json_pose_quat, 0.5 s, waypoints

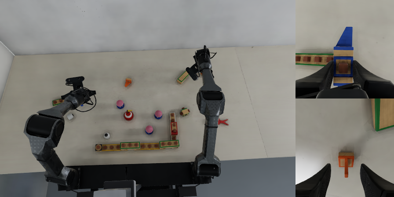R 532 -406 50, 16 -32 -93, 89 46 0, 50. L 410 298 67, 43 36 -83, 26 -93 -27, 31. Camera -40 -48 1013, 40 -3 -92, -5 -100 1
{"right": {"position": [0.532, -0.406, 0.050], "rotation": [0.154, 0.513, 0.839, -0.094], "gripper": 0.050}, "left": {"position": [0.410, 0.298, 0.067], "rotation": [0.167, -0.951, -0.096, -0.243], "gripper": 0.031}}

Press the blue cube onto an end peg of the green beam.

{"right": {"position": [0.533, -0.408, 0.050], "rotation": [0.156, 0.511, 0.840, -0.095], "gripper": 0.051}, "left": {"position": [0.410, 0.300, 0.063], "rotation": [0.164, -0.952, -0.101, -0.238], "gripper": 0.000}}
